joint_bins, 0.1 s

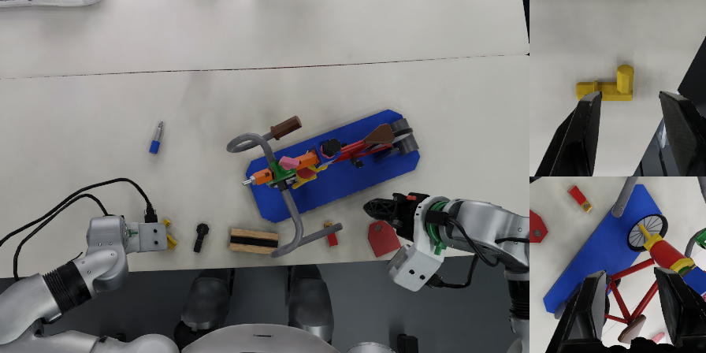R joints -139 -100 127 0 21 -62 60, 223 -165 212, 15 47 -87, 28 82 49, 33. L joints -51 90 -70 -40 1 63 -66, 165 275 38, -9 25 -96, -99 -15 6, 38. Camera 176 -7 862, 15 2 -99, 3 -100 -1

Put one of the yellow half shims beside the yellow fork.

128 128 128 128 128 128 128 107 130 127 128 131 127 124 131 121
